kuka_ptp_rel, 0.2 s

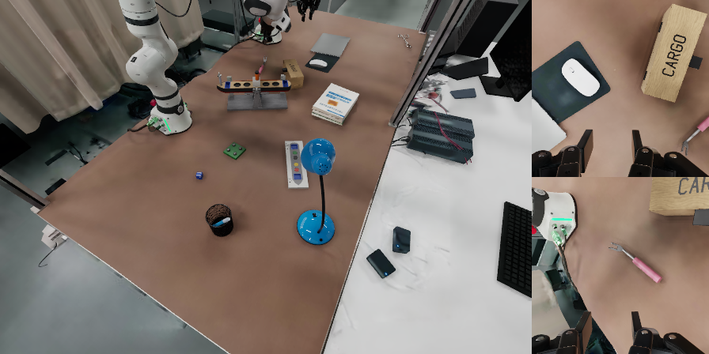R joints 9 7 48 -122 43 127 -16, 201 30 258, -47 44 -77, 56 -53 -64, 44. L joints -21 -21 -15 -137 -4 116 2, 344 274 289, -1 4 -100, -58 -81 -3, 43. Camera 856 -1152 849, -28 52 -81, 88 47 -1

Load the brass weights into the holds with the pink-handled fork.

R: PTP_REL {A1 3.06, A2 3.14, A3 1.60, A4 -1.36, A5 -1.04, A6 11.34, A7 -11.83}
R: GRIP(43.3)
L: PTP_REL {A1 0.19, A2 -0.15, A3 0.48, A4 -0.20, A5 -0.11, A6 0.20, A7 0.43}
L: GRIP(42.7)
